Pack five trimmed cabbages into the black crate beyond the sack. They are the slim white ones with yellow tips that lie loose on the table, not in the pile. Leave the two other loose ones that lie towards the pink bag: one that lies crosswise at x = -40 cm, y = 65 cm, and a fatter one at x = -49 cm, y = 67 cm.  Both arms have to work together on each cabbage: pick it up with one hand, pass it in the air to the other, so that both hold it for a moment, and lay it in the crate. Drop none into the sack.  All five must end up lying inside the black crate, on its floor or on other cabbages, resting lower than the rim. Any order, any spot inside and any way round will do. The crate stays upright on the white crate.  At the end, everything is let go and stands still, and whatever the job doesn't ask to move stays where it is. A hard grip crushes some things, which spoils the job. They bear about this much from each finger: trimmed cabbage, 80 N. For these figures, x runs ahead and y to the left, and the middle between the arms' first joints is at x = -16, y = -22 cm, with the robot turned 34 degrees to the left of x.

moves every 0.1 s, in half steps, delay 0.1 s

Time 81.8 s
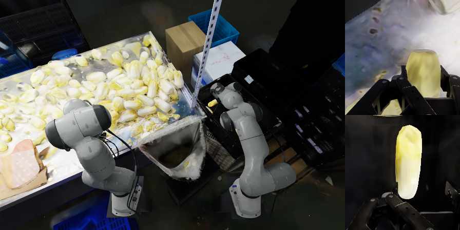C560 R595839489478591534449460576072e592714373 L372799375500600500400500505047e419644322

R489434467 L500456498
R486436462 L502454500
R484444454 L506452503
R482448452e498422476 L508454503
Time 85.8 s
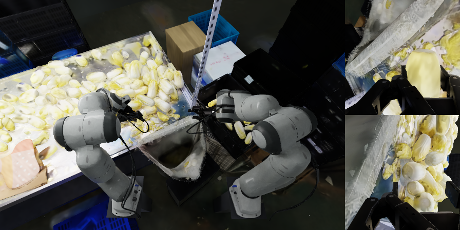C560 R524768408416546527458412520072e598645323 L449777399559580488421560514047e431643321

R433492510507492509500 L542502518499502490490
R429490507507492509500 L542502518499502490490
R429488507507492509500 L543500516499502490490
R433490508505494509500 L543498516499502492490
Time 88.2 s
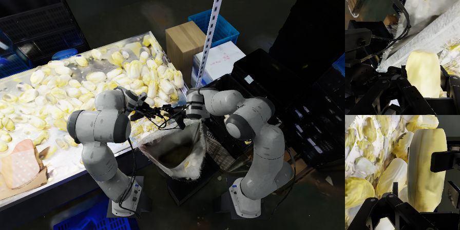C560 R476771414408533520468406507072e580661341 L479772402570570485432572515047e438645324

R500496502
hold
hold
hold
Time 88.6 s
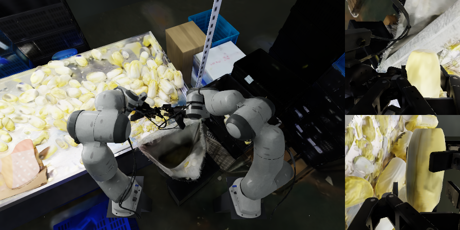C560 R476771415408533520468406507072e580661341 L479772402570570485432571515047e438645324

hold
R500500500500500500460
R500498500500500500460
R500498500500500500460
R500498500500500500460
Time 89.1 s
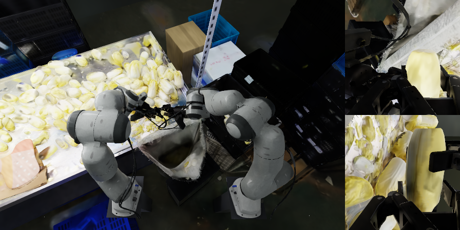C560 R476771415408533520468406507049e580661341 L479772402570570485432571515047e438645324

R498500500500500500460
R498500500500500500460
R498500500500500500460
R498500500500500500460
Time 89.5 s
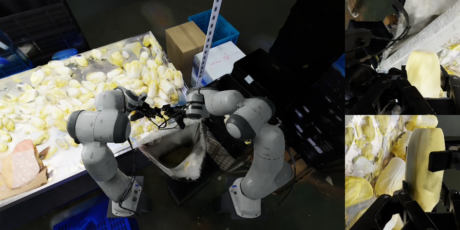C560 R476771415408533520468406507046e580661341 L479772402570570485432571515047e438645324

hold
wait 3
L502500500498500498528
L502500500498500498528
L492490503500500498528
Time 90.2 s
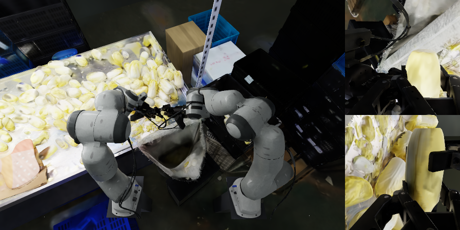C560 R476771414408533520468406507046e580661341 L479772402570569484432572514053e437645323

L477482508500500500521
R518502500 L459468506500498502513
R532502497 L451458505
R555502493 L443460503498496504500
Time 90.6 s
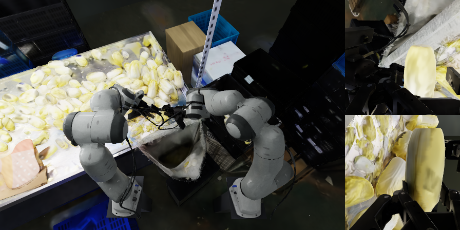C560 R479772415408533520468406508046e582660341 L473766404570570486432571514075e434643321

R563498490 L440470498495492506500
R569500489498500498490 L436482494497490508500
R569502489498502496490 L435488490497490508500
R568502486497504494490 L433498486495488508500
